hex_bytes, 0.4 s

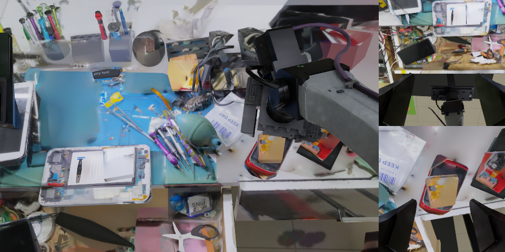R 143 642 398, 9 89 44, 98 0 -18, 77. L -274 397 273, -1 88 47, 100 1 0, 87. Camera 721, -3 84 54, 100 3 0

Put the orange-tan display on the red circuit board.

79B7F08CB7FF7FF7F71F3800800800800800800000
